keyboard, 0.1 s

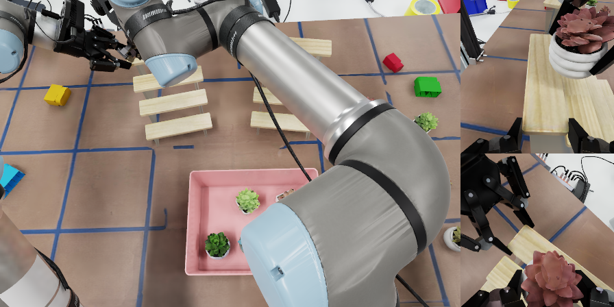R -238 569 555, -23 88 43, 68 -17 71, 59. L -309 625 574, 75 64 14, 19 0 -98, 51. Camera 802, -4 91 41, 100 4 0

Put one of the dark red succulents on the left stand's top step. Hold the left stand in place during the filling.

R> x40 L> x40
